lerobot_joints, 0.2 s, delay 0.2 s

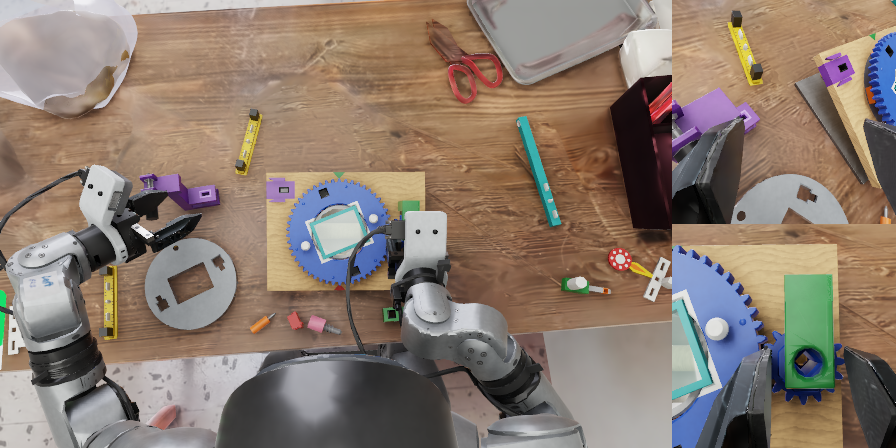R joints -8 -21 24 -43 68 51 -73, 250 -103 93, 75 -4 -65, -5 -100 0, 39. L joints -16 47 23 -10 -17 63 -66, 292 211 134, 55 -65 -53, -57 -75 33, 67. Camera 106 9 737, 24 -1 -97, -5 -100 0
{"right_j1.pos": -7.8, "right_j2.pos": -21.3, "right_j3.pos": 23.6, "right_j4.pos": -42.9, "right_j5.pos": 67.6, "right_j6.pos": 50.7, "right_j7.pos": -73.0, "right_grip.pos": 48, "left_j1.pos": -16.4, "left_j2.pos": 47.4, "left_j3.pos": 22.8, "left_j4.pos": -9.9, "left_j5.pos": -17.4, "left_j6.pos": 63.1, "left_j7.pos": -66.3, "left_grip.pos": 84}

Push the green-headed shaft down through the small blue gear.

{"right_j1.pos": -8.3, "right_j2.pos": -21.1, "right_j3.pos": 22.2, "right_j4.pos": -45.5, "right_j5.pos": 73.0, "right_j6.pos": 53.1, "right_j7.pos": -78.1, "right_grip.pos": 48, "left_j1.pos": -16.4, "left_j2.pos": 47.4, "left_j3.pos": 22.8, "left_j4.pos": -9.9, "left_j5.pos": -17.4, "left_j6.pos": 63.1, "left_j7.pos": -66.3, "left_grip.pos": 85}
